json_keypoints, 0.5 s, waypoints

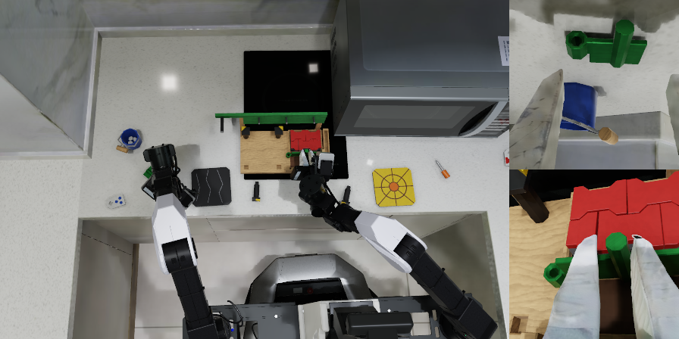R 480 58 55, 93 10 -34, 0 -96 -28, 21. L 428 490 46, 36 35 -86, -76 65 -5, 55. Camera 59 219 1336, 28 -1 -96, -3 -100 0
{"right": {"points": [368.1, 46.2, 95.6, 480.2, 77.9, 60.3, 480.2, 38.3, 48.7]}, "left": {"points": [384.4, 447.4, 149.8, 399.7, 514.1, 44.3, 456.5, 465.0, 48.3]}}

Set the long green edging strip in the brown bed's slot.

{"right": {"points": [346.2, 42.9, 120.5, 458.2, 74.2, 84.0, 457.9, 33.7, 72.6]}, "left": {"points": [384.2, 447.4, 149.9, 399.4, 514.2, 44.4, 456.4, 464.9, 48.4]}}
